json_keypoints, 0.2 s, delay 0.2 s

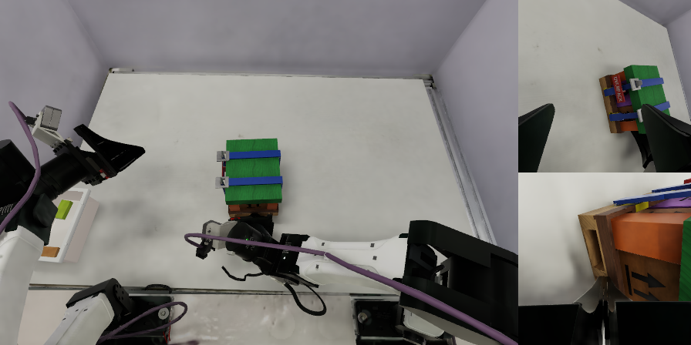R 221 25 36, 64 40 -65, 74 -11 66, 0. L 299 293 212, 84 -45 -30, -16 -74 65, 92. Camera 9 3 706, 45 1 -89, 2 -100 -1
{"right": {"points": [143.6, -22.7, 114.3, 213.6, 26.5, 29.5, 228.4, 24.3, 42.8]}, "left": {"points": [198.5, 347.5, 248.7, 290.0, 251.7, 249.0, 308.3, 334.3, 175.9]}}

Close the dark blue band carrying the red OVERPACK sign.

{"right": {"points": [155.9, -19.0, 120.4, 224.9, 34.2, 37.3, 239.8, 31.8, 50.5]}, "left": {"points": [198.5, 347.4, 248.7, 289.9, 251.6, 249.1, 308.3, 334.5, 175.7]}}
